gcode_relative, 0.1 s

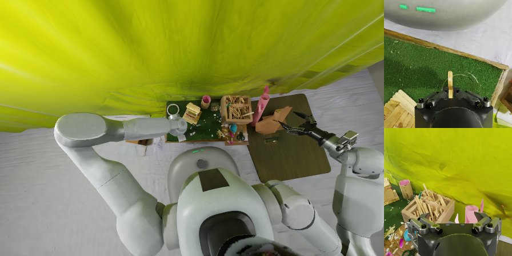R 299 -466 276, 77 29 -57, 37 -93 2, 97. L 357 111 11, 9 1 -100, -17 99 0, 9. Camera 210 53 899, 17 -3 -98, -16 -99 0

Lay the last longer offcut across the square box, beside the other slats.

T2 G91 G1 X2.6 Y-1.5 Z15.9 A0.0 B-0.1 C0.3 S5.2
